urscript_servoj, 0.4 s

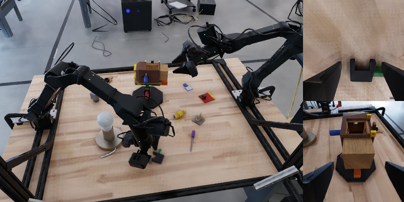R joints -22 64 37 -4 -12 -5, 105 -126 191, 15 86 -49, 98 -18 -1, 72. L joints -27 129 96 -41 -3 -175, -217 25 19, -8 -26 -96, 85 -52 7, 55. Camera -659 95 726, 72 -11 -69, -15 -99 0
servoj([-0.3855, 1.1179, 0.6513, -0.0696, -0.2056, -0.0932]) # right
rq_move(25) # right
servoj([-0.4695, 2.2428, 1.6730, -0.7221, -0.0558, -3.0591]) # left
rq_move(79) # left

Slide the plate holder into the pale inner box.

servoj([-0.4708, 2.2491, 1.6731, -0.7139, -0.0637, -3.0605]) # left
rq_move(255) # left
